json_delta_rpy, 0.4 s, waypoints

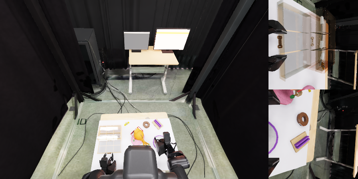R 364 -237 151, 82 8 -57, 12 -99 3, 105. L 247 231 49, 89 -2 -46, -2 -100 0, 50. Camera -42 38 1211, 68 -4 -73, -3 -100 2

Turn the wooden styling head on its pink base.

{"left": {"position": {"x": 57.4, "y": -41.1, "z": 50.2}, "rotation": {"roll": 1.9, "pitch": -3.7, "yaw": -22.7}}}
